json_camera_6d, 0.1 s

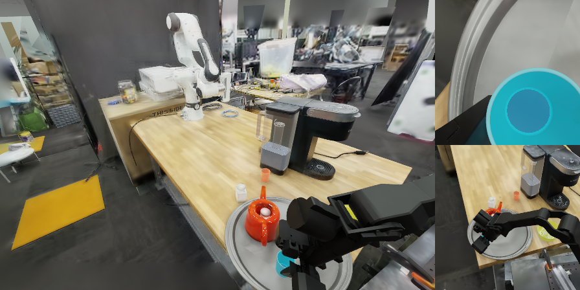R 163 288 421, -41 71 57, 29 -49 82, 35. Camera 528, -4 -87 -50
{"arm": {"position": [0.163, 0.288, 0.421], "rotation": [-0.866, -0.501, 0.008, 0.291, -0.489, 0.822], "gripper": 0.035}}

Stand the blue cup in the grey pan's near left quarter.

{"arm": {"position": [0.152, 0.305, 0.429], "rotation": [-0.865, -0.502, 0.007, 0.290, -0.488, 0.823], "gripper": 0.029}}
